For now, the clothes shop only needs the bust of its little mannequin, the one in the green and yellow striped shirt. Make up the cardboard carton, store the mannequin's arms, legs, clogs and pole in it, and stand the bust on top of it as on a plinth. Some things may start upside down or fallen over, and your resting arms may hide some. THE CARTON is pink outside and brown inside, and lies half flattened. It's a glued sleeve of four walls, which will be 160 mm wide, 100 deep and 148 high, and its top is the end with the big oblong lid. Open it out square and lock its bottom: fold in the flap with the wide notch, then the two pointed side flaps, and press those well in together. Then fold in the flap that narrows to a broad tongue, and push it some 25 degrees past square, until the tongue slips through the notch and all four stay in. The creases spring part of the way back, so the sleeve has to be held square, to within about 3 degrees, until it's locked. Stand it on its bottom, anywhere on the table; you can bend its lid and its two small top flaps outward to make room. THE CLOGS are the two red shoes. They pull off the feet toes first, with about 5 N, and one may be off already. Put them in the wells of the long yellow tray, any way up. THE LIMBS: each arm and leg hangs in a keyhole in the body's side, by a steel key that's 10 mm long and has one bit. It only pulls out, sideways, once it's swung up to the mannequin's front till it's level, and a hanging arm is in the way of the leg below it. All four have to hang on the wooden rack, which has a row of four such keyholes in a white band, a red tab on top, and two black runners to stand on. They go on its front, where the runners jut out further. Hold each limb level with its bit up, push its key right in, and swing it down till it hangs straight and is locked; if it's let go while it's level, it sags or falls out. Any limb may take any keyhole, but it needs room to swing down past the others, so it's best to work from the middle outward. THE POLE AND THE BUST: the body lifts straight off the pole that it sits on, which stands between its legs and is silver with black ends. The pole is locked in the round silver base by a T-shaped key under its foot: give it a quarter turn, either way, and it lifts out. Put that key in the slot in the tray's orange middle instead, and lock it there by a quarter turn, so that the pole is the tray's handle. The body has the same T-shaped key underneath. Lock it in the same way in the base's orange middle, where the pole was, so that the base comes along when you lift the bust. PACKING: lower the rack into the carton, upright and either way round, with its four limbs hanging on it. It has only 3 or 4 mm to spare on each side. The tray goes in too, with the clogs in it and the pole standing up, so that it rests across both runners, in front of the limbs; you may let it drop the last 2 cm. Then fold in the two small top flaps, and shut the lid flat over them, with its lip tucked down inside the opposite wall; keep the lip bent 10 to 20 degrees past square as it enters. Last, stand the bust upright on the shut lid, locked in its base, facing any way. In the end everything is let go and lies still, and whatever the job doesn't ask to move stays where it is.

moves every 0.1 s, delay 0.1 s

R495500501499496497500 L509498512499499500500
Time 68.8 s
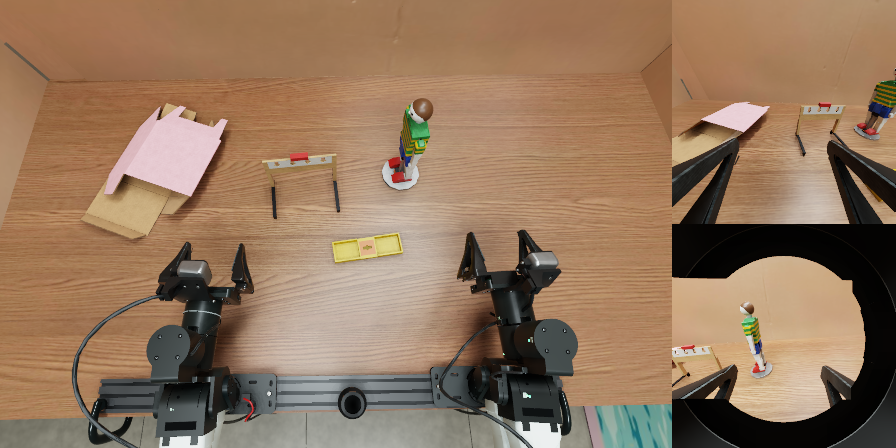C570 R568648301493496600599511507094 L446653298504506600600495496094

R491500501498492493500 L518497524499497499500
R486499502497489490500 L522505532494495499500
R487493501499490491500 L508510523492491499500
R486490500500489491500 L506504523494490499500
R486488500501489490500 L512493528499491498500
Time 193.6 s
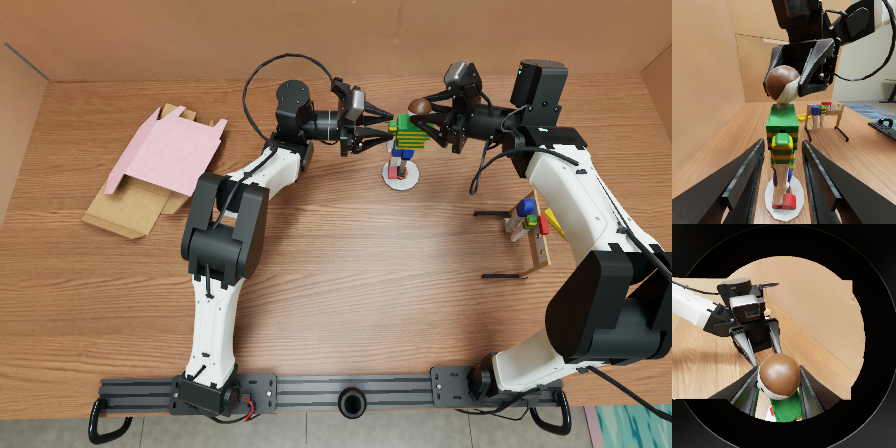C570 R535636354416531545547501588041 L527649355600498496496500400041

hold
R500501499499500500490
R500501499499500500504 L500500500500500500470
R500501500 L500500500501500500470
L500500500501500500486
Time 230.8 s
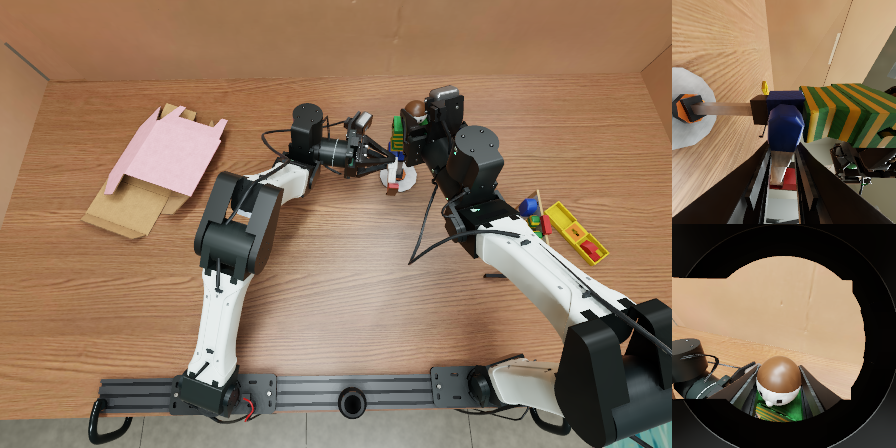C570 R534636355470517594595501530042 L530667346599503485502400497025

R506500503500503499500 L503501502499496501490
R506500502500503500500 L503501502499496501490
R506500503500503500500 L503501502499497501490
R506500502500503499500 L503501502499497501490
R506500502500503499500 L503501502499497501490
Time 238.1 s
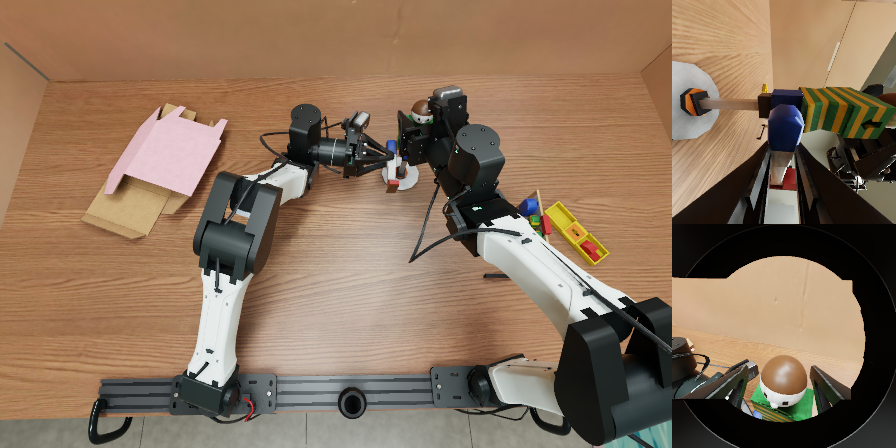C570 R537637356474519594596500527070 L529668348599503488504400503025

R503500493500500500500 L486491496
R505506485498500499500 L483489495505501500490
R506503481 L484488489513498500490
R506493481 L487482485523495500490
R509487477502499500500 L495478478530494500490
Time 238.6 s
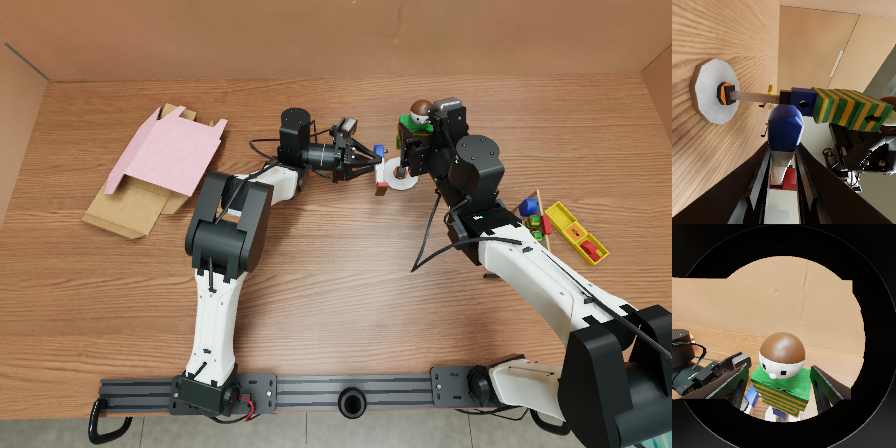C570 R538641351474522594596500527070 L522672346600506492506400504025

R512489471501498499500 L501478475533493500490
R519494468498496497500 L503481477530494501490
R523498467495494495500 L504485481526494501490
R527501469494493494500 L507485482525495501490
R525503470495492494500 L509484482523496501490
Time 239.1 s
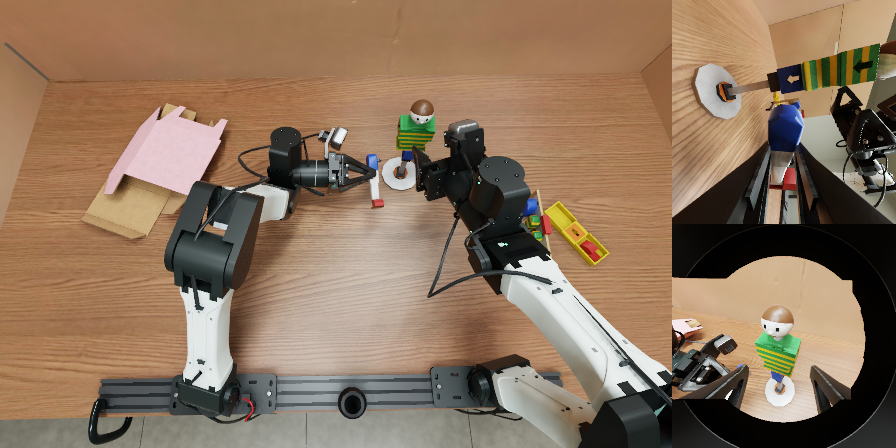C570 R546643338472533590596499530070 L520671339600508505509404475025

R523505471495491495500 L510482483522496501490
R523509470495491495500 L511481484522495501490
R514503479498492496500 L510482488517497501490
R512505479499492497500 L511482488517497501490
R515510476497492497500 L512481488519496501490
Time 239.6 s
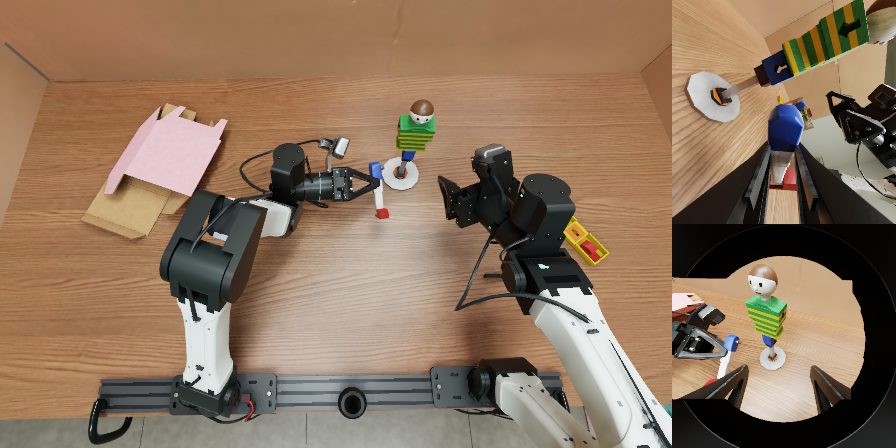C570 R555647328469543585593498536070 L521671336599509513514410459025

R520516471496493496500 L514480485521496501490
R512507480499493497500 L512481488517497501490
R508510481500493497473 L513481489517497501490
R509517478499493497473 L514480489518496501490
R512525472498494497487 L518479487520495501490
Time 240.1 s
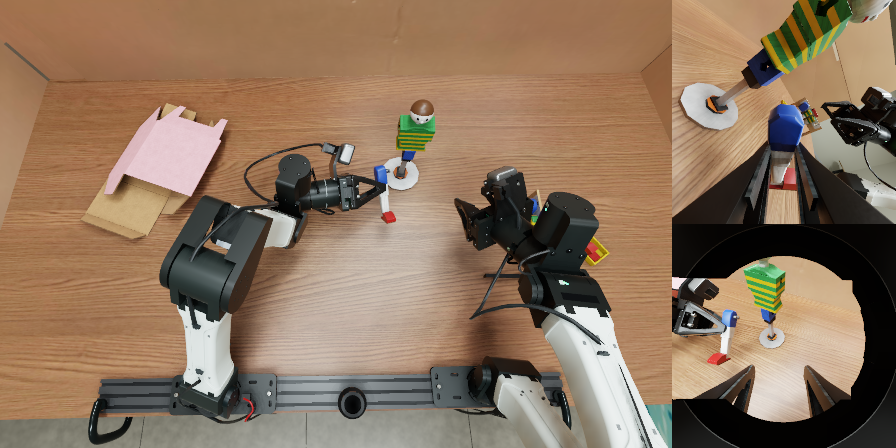C570 R562656318467551579592498540044 L525669333598509519519418446025

R507514481500494498500 L514480489516497501490
R502515484502495497500 L518478490519495502490
R500522484503497496500 L523476490522493502490
R500518488503498497500 L534469489527491502490
R501506495502499498500 L539466491529490502490
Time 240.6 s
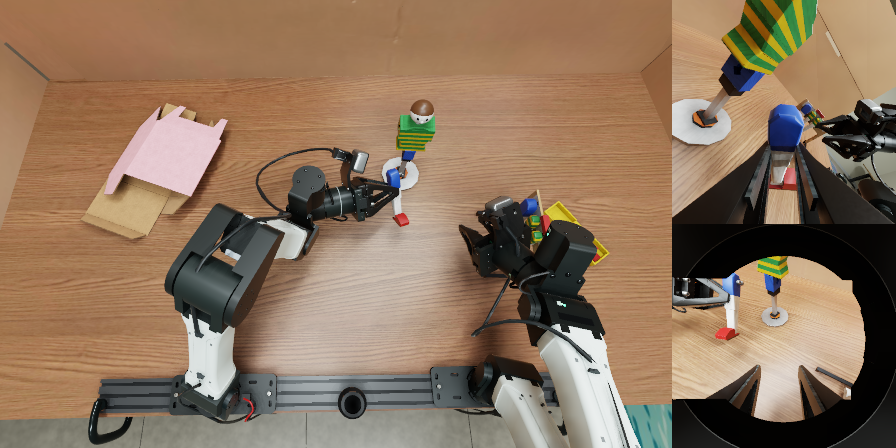C570 R563667310466555576590496543043 L533666329596508527525430433025

R503496501503500499500 L527470495523492501490
R503494501503500499500 L528474501520491502490
R503494501503500499500 L531475505519491502490
R503494501503500499500 L536477504519492502490
R502496501 L527483501515494502490
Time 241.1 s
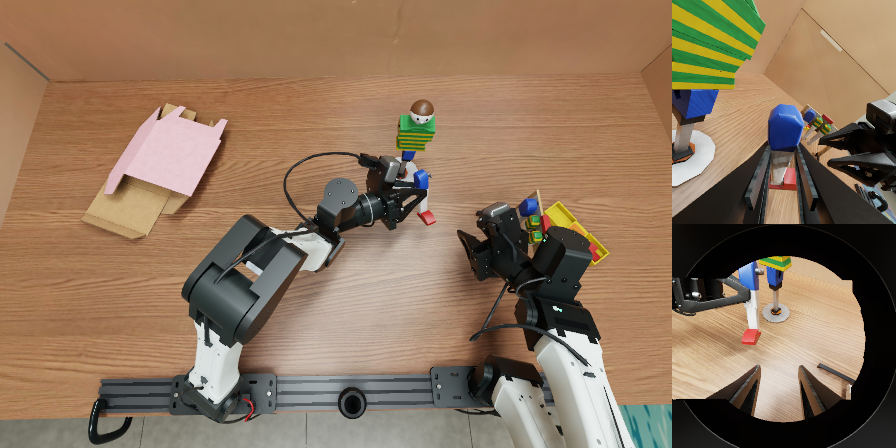C570 R564667310466554577590495543043 L546661328593504537533447422025

R501497501 L521491499511495503490
R500498500 L518494497509496503490
L520491494509497502490
L519490492509498502490
L517491493508498502490
